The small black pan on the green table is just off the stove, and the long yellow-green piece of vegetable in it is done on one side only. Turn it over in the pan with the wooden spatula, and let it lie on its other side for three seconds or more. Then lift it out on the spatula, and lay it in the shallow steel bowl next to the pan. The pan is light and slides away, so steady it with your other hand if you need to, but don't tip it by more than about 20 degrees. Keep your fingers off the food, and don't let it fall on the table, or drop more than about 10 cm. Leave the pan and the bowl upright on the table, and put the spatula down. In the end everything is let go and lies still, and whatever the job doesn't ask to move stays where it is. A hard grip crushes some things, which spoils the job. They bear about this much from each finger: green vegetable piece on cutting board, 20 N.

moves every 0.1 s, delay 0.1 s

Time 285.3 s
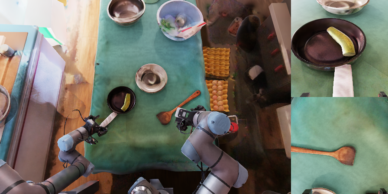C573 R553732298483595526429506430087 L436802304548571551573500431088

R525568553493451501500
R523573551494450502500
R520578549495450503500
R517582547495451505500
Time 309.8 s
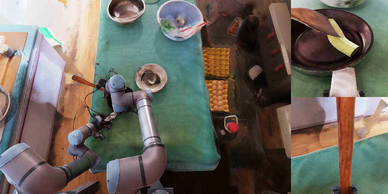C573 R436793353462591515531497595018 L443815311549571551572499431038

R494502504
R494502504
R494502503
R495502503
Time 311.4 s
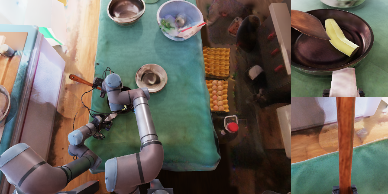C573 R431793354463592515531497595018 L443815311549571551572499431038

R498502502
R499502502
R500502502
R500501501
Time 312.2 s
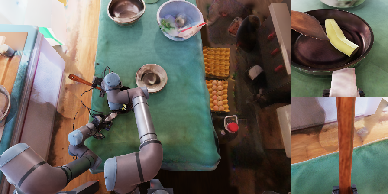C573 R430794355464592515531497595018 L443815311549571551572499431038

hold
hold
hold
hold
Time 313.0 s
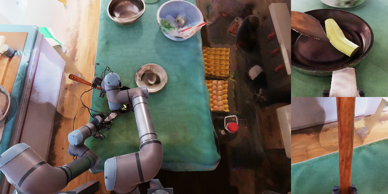C573 R430794355464592514531497595018 L443815311549571551572499431038

hold
hold
hold
hold
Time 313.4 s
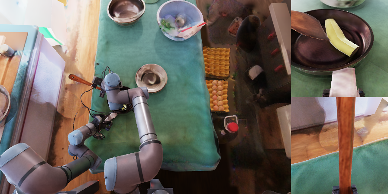C573 R430794355464592515531497595018 L443815311549571551572499431038

hold
hold
hold
hold
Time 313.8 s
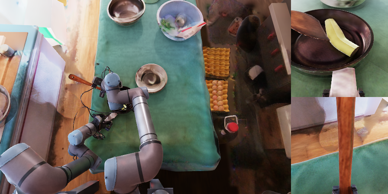C573 R430794355464592515531497595018 L443815311549571551572499431038

hold
R498505499500499498490
R496510498499497497490
R494514497499496496490
R493518496498494495490
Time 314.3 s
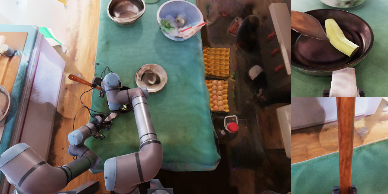C573 R430794355464592515531497595018 L443815311549571551572499431038

R494520495498494495490
R495521494499494496490
R497522495499495497490
R499521496499497497490
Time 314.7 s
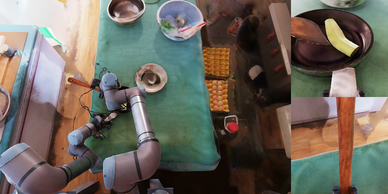C573 R429798354467594512525497597018 L443815311549571551572499431038

R503518497499498498490
R507515496
R512512495
R517510495
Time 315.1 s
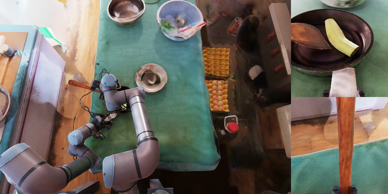C573 R429802353468594510523497597018 L443815311549571551572499431038

R519507495
R520504495
R520503495
R520503494500500499490
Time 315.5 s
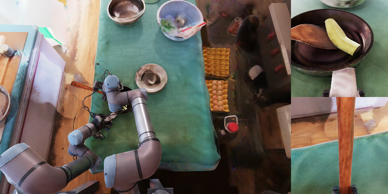C573 R433804351469594510523497597018 L443815311549571551572499431038

R520503494
R520502494
R520502494
R520502495
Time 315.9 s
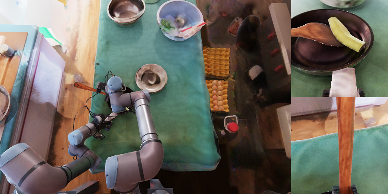C573 R438805350469595510523497597018 L443815311549571551572499431038

R519503495500500498490
R518503496499500497490
R515505498498500493490
R511506500497500489490
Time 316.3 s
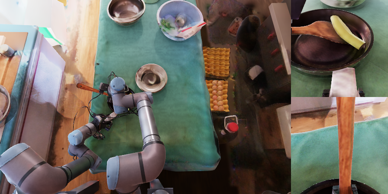C573 R442805349470595510523497597018 L443815311549571551572499431038

R507507501496500485490
R501508502495500483490
R498506502495500482490
R495502502495500482490
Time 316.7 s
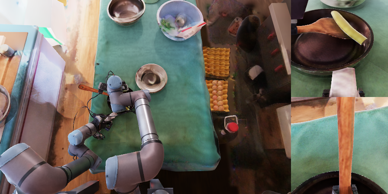C573 R444806349481598507523498597018 L443815311549571551572499431038

R492496503495500484490
R489492503496500485490
R484485504496500488490
R480481505497500490490
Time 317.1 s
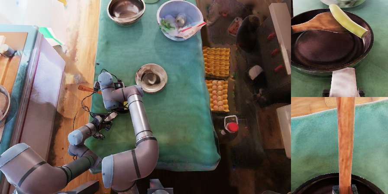C573 R443806349493600503523499597018 L443815311549571551572499431038

R483484504498500493490
R488489503498500495490
R493494502
R497498501
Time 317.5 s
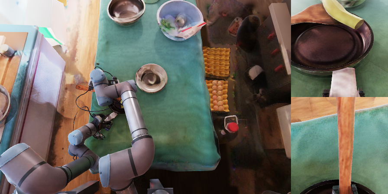C573 R438801351501600501522499597018 L443815311549571551572499431038

hold
hold
hold
hold
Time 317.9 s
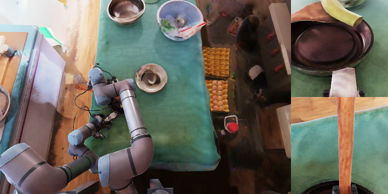C573 R438801351502600500523500597018 L443815311549571551572499431038

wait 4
R507499512501500501490
R528497540501500503490
R559494577501500506490
R593491608502500508490
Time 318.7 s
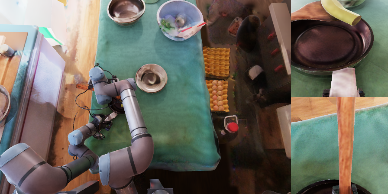C573 R440801354501600500522499597018 L443815311549571551572499431038

R583493593501500507490
R602493598502500508490
R577495569502500506490
R585495567502500506490
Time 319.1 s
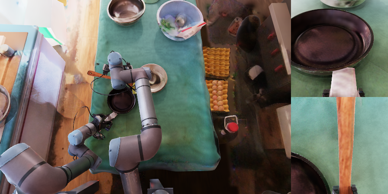C573 R460799378495600502523500597018 L443815311549571551572499431038

R575496554502500505490
R557497539502500504490
R538498525
R521499513
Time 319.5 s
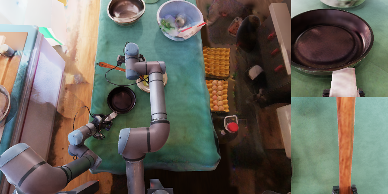C573 R478798391491600503523499597018 L443815311549571551572499431038

R510500506
R505500503
R502500502
R501500501
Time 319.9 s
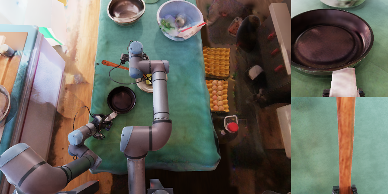C573 R482798393490599504523498597018 L443815311549571551572499431038

hold
hold
hold
hold
R500503499500500502490 L500500500500500500522
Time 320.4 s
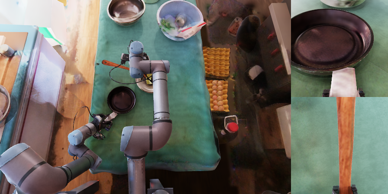C573 R482798394490599504523498597018 L443815311549571551572499431038

R500507499501500503490 L500500500500500500522
R501510499501500506490 L500500500500500500522
R503511499502500507490 L500500500500500500522
R503509499503500509490 L500500500500500500521
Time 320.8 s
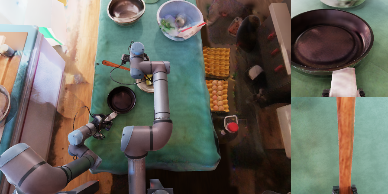C573 R482800393487599504523499597018 L443815311549571551572499431047

R504509499503500510490
R504509499504500511490
R504508499504500512490
R504503499505500514490 L498495499
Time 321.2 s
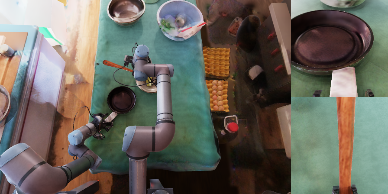C573 R483803393481598506523499597018 L443815311549571551572499431060

R504498499505500516490 L496490497
R504490499505500517490 L495485495
R504484499506500518490 L494481494
R501481500506500518490 L494479493
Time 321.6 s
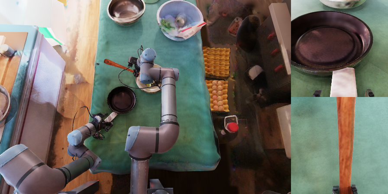C573 R484804393467594510523498597018 L443814311549571551572499431060

R497480501506500517490 L493478493
R493481502505500516490 L493478493
R489483503504500514490 L493478493
R486485504503500511490 L493478493
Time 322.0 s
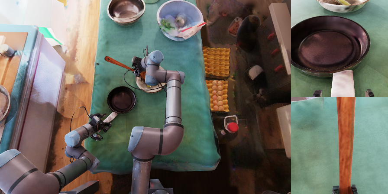C573 R483800393454588514524497597018 L441809309549571551572499431060

R484486504503500508490 L493478493
R484485504502500504490 L493478493
R485484504 L493478493
R484479504500500497490 L493478492
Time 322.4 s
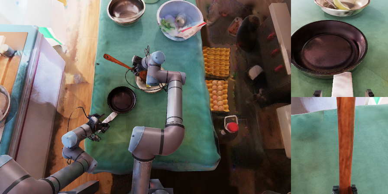C573 R480797394448584516524496597018 L440803308549571551572499431060

R484473505499500494490 L493478492
R486473504497500490490 L493478492
R487473504496500487490 L493478493
R488477503495500484490 L493478493
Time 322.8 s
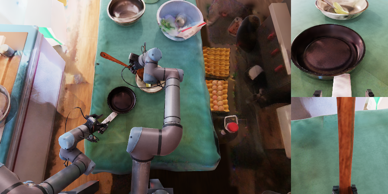C573 R476791395451586515524496597018 L438798306549571551572499431060

R488480503494500481490 L493478493
R491486502496500484490 L494483494
R494491501497500489490 L496489496
R496495500498500493490 L497493497
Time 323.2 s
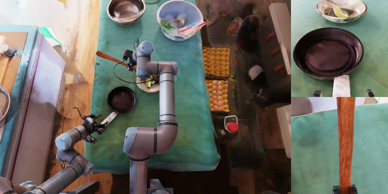C573 R474786396463592511523497597018 L437793304549571551572499431060

R498497500499500497490 L499497499
L499498499
hold
hold
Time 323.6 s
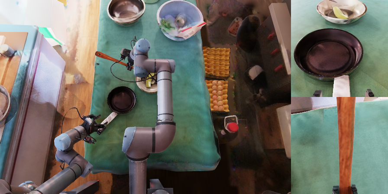C573 R473785396467594510523497597018 L436792304549571551572499431060

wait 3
R502501500500501500490
R507502499499504500490
R515504497497508499490
R525505495495513499490
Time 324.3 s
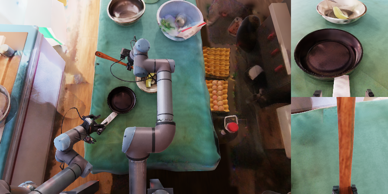C573 R473786396467594510524498597018 L436792304549571551572499431060

R536505492494519499490
R545508489492525499490
R554510485490531498490
R562512480489536498490
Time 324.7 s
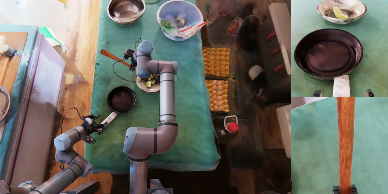C573 R479787395469595510535502594018 L436792304549571551572499431060

R569514475487540498490
R574516470487544498490
R578517465486547497490
R581518459486550497490
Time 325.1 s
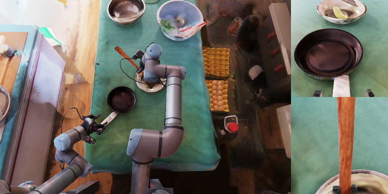C573 R496791389474596509565511575018 L436792304549571551572499431060

R582519454485553497490
R582520448486554497490
R581521443486556496490
R578521438486556496490
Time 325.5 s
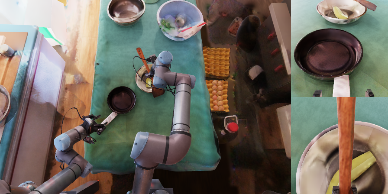C573 R516796378480598507591516539018 L436792304549571551572499431060

R575521434487556496490
R570521432487555495490
R566520430488554495490
R560519430489552495490
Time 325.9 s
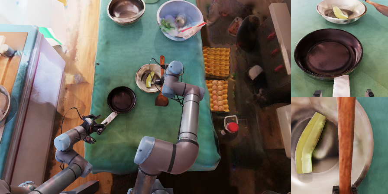C573 R532801365485599504599515498018 L436792304549571551572499431060

R554518430490550495490
R548517432491547495490
R542516435492543495490
R536515440493539495490
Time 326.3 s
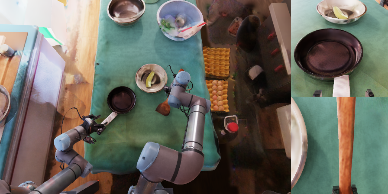C573 R547806346490600499587508451018 L436792304549571551572499431060

R530513447494534496490
R525510454495529496490
R519508463496523497490
R514505473498517498490
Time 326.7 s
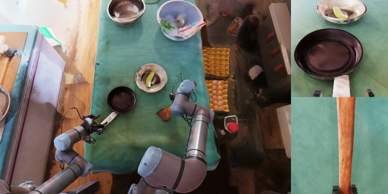C573 R554809334493600496571502429018 L436792304549571551572499431060

R509503483499511499490
R505501490500506499490
R503500495500503499490
R502499497
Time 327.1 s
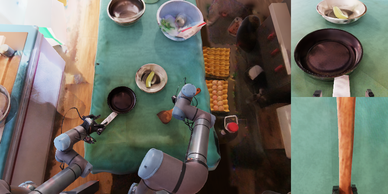C573 R557811328494600495560500420018 L436792304549571551572499431060

R501499498
hold
hold
hold
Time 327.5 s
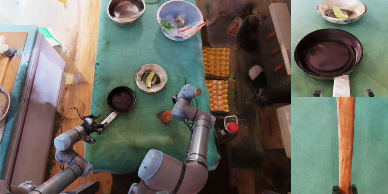C573 R557811328495600495560499420018 L436792304549571551572499431060

R500505500
R500511501
R500516501
R500521500
R499520500
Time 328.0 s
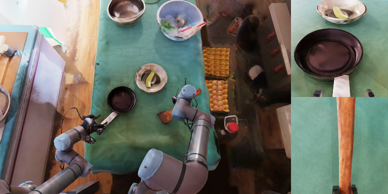C573 R557812328495600496560500420018 L436792304549571551572499431060

R499519500
R499516500
R499513500
R499511500
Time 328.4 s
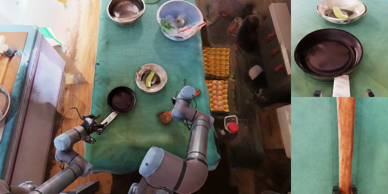C573 R557816328495600496560500420018 L436792304549571551572499431060

R499508500
R499506500
R499505500
R499504500499500501518
